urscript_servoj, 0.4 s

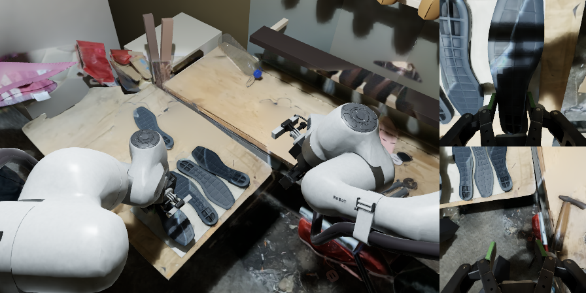R joints 41 -22 -21 -149 -4 142 -14, 429 -132 244, 18 16 -97, 65 -76 0, 66. L joints 12 8 -18 -147 9 151 121, 439 256 61, -3 4 -100, -72 69 5, 49. Camera -29 80 1087, 55 -1 -83, -3 -100 0
servoj([0.7155, -0.3771, -0.3628, -2.6042, -0.0768, 2.4762, -0.2512]) # right
rq_move(59) # right
servoj([0.2124, 0.1322, -0.3197, -2.5577, 0.1612, 2.6409, 2.1133]) # left
rq_move(108) # left

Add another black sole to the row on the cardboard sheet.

rq_move(60) # right
servoj([0.1861, 0.2603, -0.3044, -2.4966, 0.1924, 2.7266, 2.0520]) # left
rq_move(225) # left
